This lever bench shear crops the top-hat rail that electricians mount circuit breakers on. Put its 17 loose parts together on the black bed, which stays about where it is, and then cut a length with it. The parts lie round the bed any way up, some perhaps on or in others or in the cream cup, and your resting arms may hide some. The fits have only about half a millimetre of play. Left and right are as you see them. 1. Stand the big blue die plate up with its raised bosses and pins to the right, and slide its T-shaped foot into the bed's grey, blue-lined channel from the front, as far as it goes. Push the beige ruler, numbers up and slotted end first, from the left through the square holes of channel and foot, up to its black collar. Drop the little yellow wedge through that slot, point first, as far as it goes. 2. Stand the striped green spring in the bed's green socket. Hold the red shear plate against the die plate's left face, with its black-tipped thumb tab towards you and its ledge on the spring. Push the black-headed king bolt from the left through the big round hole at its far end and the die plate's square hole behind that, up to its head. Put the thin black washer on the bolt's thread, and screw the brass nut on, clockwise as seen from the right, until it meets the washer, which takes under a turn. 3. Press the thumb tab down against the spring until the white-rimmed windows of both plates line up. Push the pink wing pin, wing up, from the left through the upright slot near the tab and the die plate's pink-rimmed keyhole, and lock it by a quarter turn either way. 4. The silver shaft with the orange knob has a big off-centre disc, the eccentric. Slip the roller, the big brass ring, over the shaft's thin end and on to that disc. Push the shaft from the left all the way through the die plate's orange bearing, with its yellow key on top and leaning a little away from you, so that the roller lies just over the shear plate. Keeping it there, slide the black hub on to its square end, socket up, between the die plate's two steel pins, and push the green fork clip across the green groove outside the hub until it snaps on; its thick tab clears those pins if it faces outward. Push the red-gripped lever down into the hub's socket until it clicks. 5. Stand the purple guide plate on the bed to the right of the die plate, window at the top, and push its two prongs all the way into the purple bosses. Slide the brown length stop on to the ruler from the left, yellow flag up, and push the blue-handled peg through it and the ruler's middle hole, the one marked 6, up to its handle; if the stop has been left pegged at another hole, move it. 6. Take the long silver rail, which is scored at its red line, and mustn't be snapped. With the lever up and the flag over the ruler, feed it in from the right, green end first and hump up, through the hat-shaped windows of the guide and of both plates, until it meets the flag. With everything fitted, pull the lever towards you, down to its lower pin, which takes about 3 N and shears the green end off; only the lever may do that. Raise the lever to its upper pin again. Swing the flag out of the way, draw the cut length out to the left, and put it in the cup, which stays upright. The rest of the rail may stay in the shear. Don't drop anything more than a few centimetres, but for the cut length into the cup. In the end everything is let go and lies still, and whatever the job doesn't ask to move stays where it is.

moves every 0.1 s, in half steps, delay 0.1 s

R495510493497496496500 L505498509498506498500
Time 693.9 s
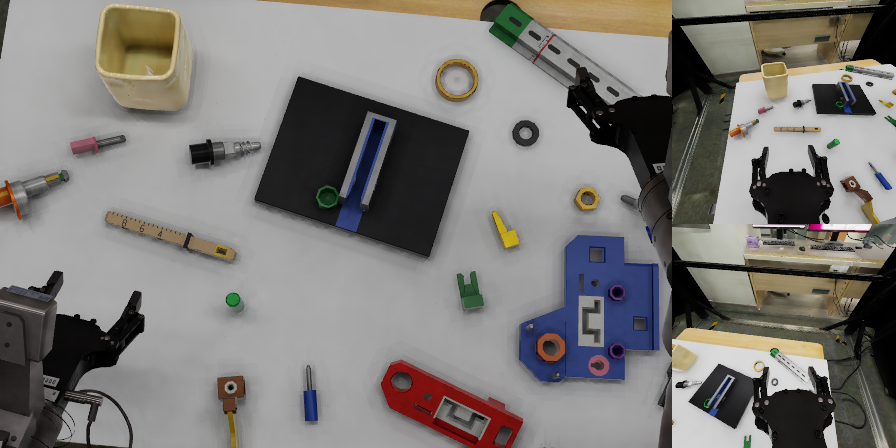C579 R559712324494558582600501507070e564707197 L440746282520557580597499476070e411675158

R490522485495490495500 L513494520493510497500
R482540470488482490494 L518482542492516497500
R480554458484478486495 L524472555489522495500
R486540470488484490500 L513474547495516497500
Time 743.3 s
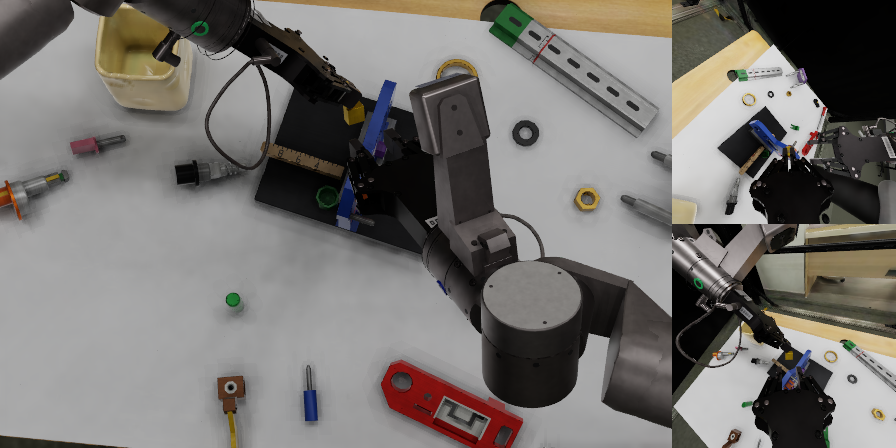C579 R504720310457562566590525535025e607665238 L502723321570569480539440430004e401654277

R520504495481496525500 L470486502493492493497
R533510489479498525500 L455478496484486486497
R538514482477498525500 L450472487477482479497
R545520477477496523500 L453484481477478479497
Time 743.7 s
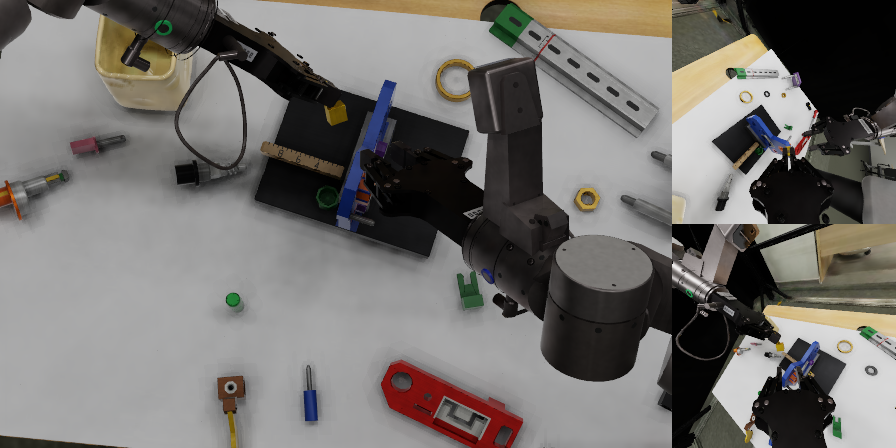C579 R508722306442561554581548533025e613661231 L494718320578559480538429440004e395653273

R549522475477496523500 L461492469477478477497
R552524470475498526500 L476502457475480477497
R552524468475498526500 L485510452475480477497
R556528466477498523500 L498520446475482477497
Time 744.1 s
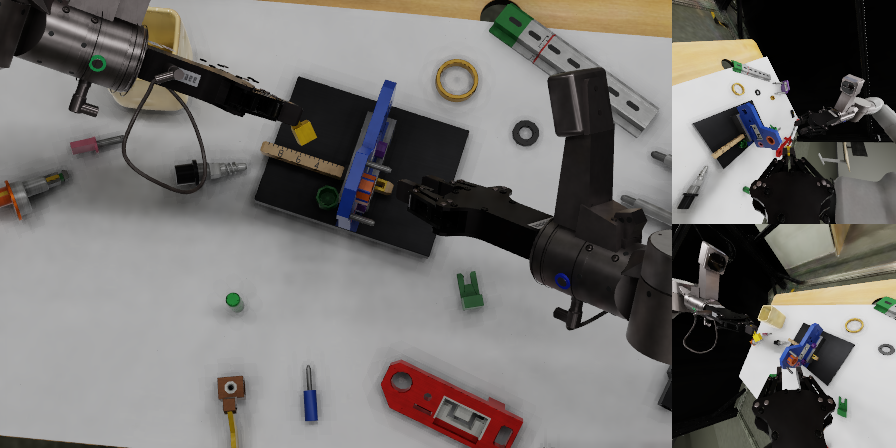C579 R516725300428556541568568527025e617656222 L489717313590541484532414460004e386657264

R553530464477498523500e509494464 L506526441475482479497
R551532462475496524500 L518532439475482479497
R549530465475496526500 L523536438475482479497
R534520481486500514500 L516528457484488488497
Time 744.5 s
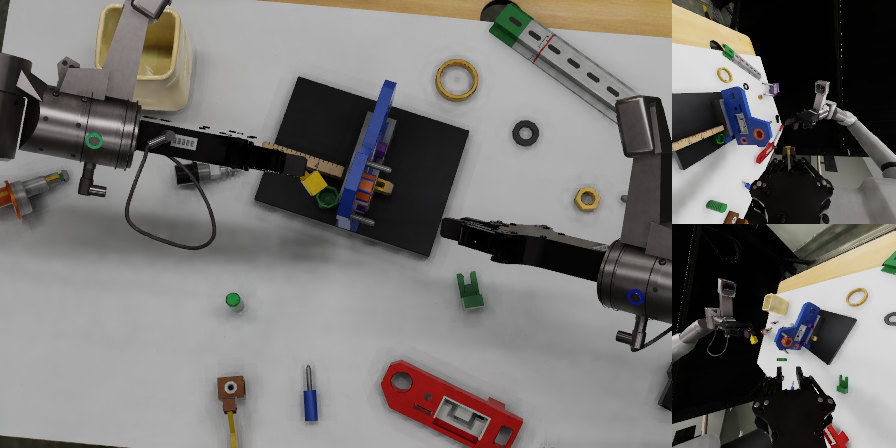C579 R525729292416547528552584517025e619655217 L492722302597523492521404480004e382663256

R528522482486500512500 L521530461484490488497
R524516472483496521500 L533530461481486482497
R525522480484498514500 L528532458484490486496
R518520481484498514500 L533534461484490486496
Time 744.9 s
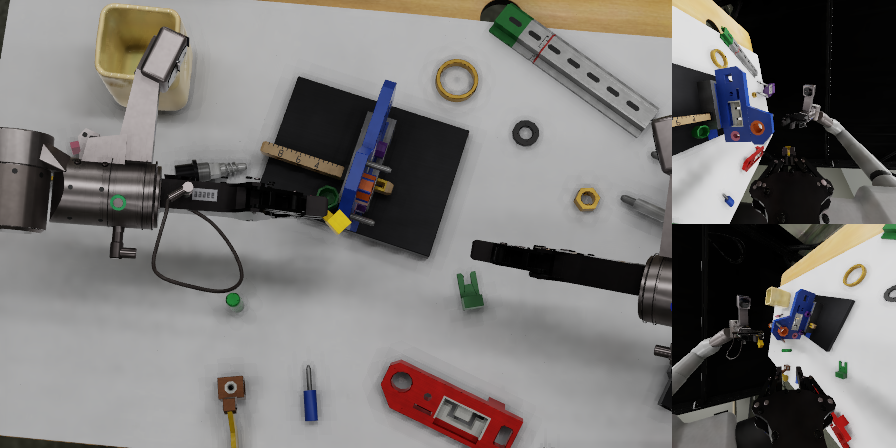C579 R531733287411541523543590508025e619656216 L497728294599514498514401492004e383669253

R513516478483496521500 L543534463481486482497
R516520482484498516500 L539536464482488486497
R510518484484498516500 L540536470482488486497e529554480
R504514485484496518500 L545534477484488484497e537558478
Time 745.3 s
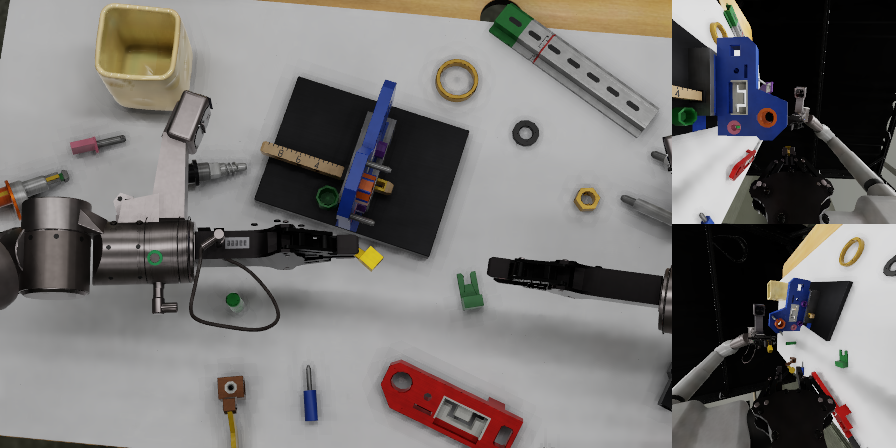C579 R533734284406529517530596498025e617659219 L505734289600503507503400504004e387677250

R504516487486496514500 L543530478484488486496
R497512490486496516500 L536526487486490490496
R491510493486496516500 L531520493490492489496
R491512493486496514500 L528518496493494491496
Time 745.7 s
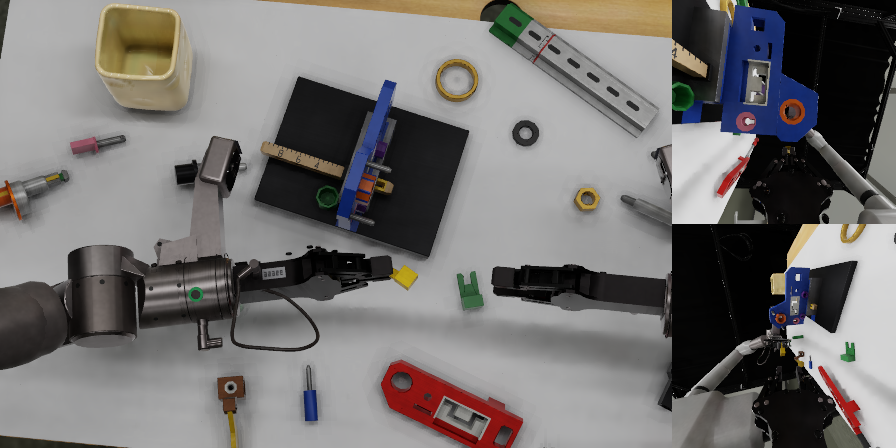C579 R533736282402519511518598489025e615664222 L513739286599495514493401514004e393686248

R493508497489498510500 L522514497493494495497
R490508497495500505500 L510506499
R486504500 L504502499
R484502500496500503500
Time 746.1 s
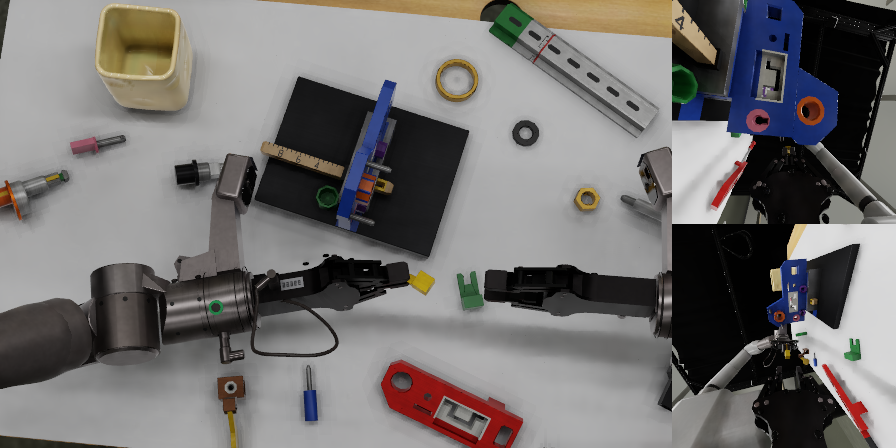C579 R531737281402515510513598485025e612667225 L515741285598493517490402517004e396689247

R484502500496498503500
R484504500
R486504500498500502500
R492502501e495512497
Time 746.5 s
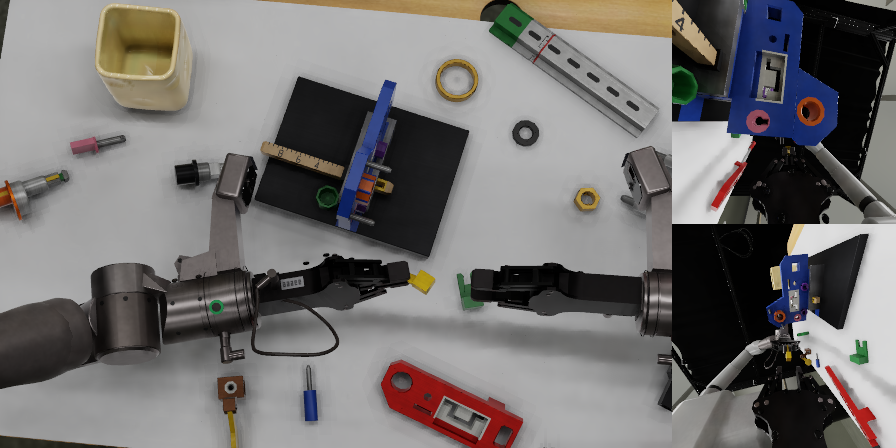C579 R528737282401513509512598483025e611668225 L515741285598493517490402517004e396689247

R496504501
hold
hold
hold
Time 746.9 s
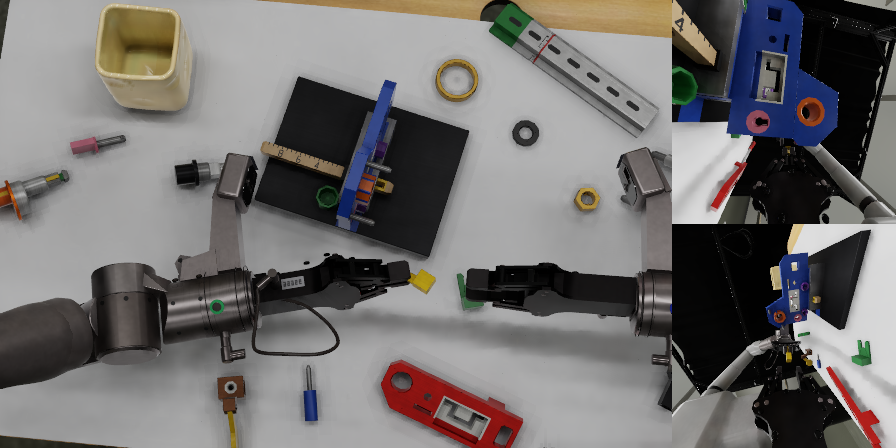C579 R527738282401513509511598482025e611670225 L515741285598493517490402517004e396689247

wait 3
R490502499
R480504501500500502500
R474504502
R474504502499500504500
R476502503
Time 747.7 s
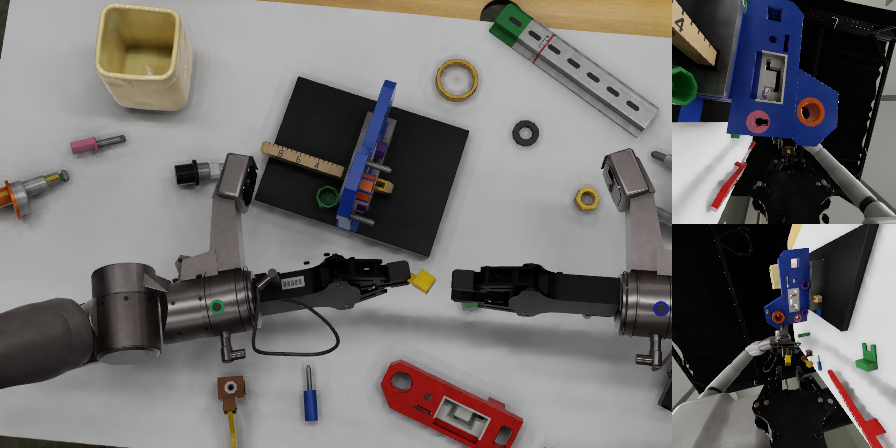C579 R523739282401512508510598482025e609671226 L515741285598493517490402517004e396689247

R478502503
R482500503
R484500502
R484500502
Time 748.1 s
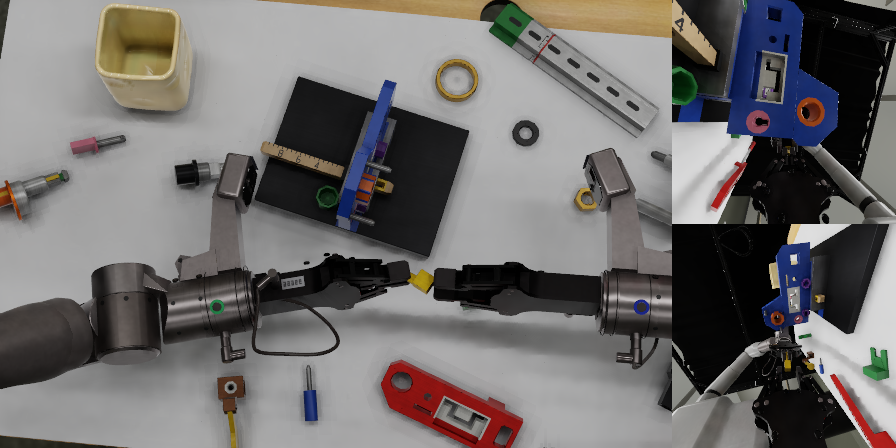C579 R519740282401512508510598482025e608673227 L515741285598493517490402517004e396689247

R484498502
R486498502
R492498501500500502475
R498498500500500500475
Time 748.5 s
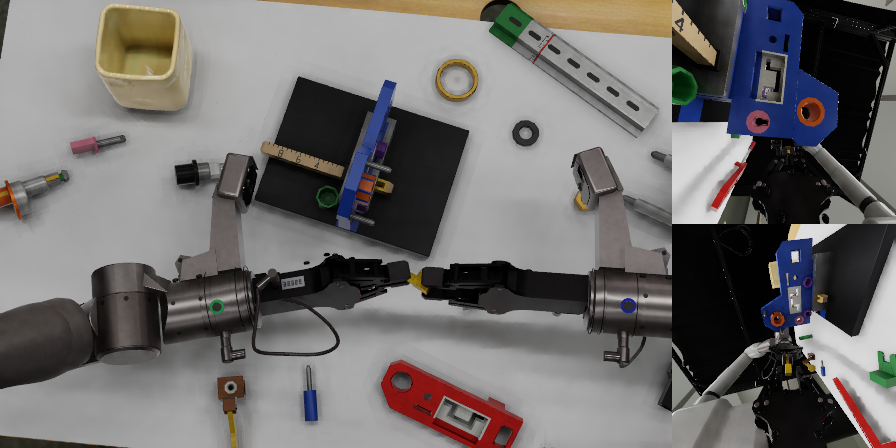C579 R517740282401511508510598482015e608674227 L515741285598493517490402517004e396689247

R500498500500500500486
R500498500500500500490
R502498500500500500490
R502500500500500500490
hold
R500498500
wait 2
L500500500500500500514
L500500500500500500511
